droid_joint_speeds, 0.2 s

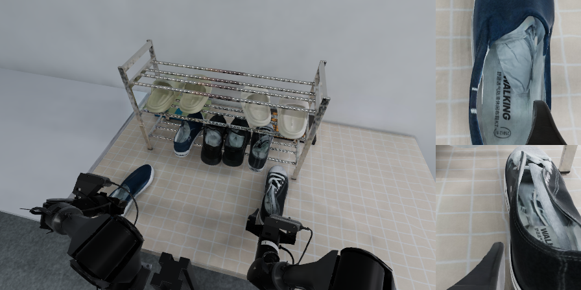R joints 73 103 -30 88 -64 -27, 265 -104 81, 91 -8 -40, -6 -100 5, 94. L joints 73 60 -25 -44 62 97, 169 396 104, 58 -8 -81, -4 -100 7, 39. Camera -96 -20 789, 65 18 -74, 27 -96 0

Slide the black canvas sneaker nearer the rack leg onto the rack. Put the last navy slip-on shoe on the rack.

[-0.30, 0.31, -0.06, -0.44, 0.06, 0.32, 0.05, -0.23, 0.22, 0.20, -0.27, -0.46, 0.23, 0.60]
